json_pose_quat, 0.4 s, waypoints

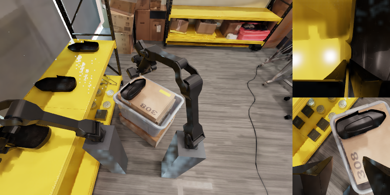R 373 64 217, 29 34 -90, 63 -77 -9, 44. L -89 669 94, 15 7 -99, 99 -4 15, 3. Camera -254 -20 799, 61 3 -79, 7 -100 1
{"right": {"position": [0.373, 0.064, 0.217], "rotation": [0.118, -0.921, -0.315, -0.195], "gripper": 0.044}, "left": {"position": [-0.089, 0.669, 0.094], "rotation": [0.029, 0.718, 0.691, 0.079], "gripper": 0.003}}

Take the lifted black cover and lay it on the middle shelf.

{"right": {"rotation": [0.117, -0.921, -0.315, -0.195]}, "left": {"position": [-0.161, 0.656, 0.088], "rotation": [0.013, 0.696, 0.713, 0.083], "gripper": 0.000}}
